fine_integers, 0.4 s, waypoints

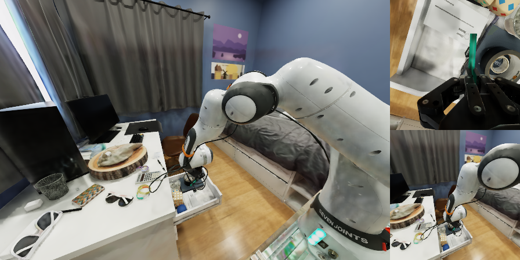R 537 212 -114, 3 0 -100, 92 38 2, 8. Camera 1 476 523, 83 -40 -39, -44 -90 -1
53695,21222,-11403,17367,25891,213,786

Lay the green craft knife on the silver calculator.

55049,32657,3596,20187,24100,18,6
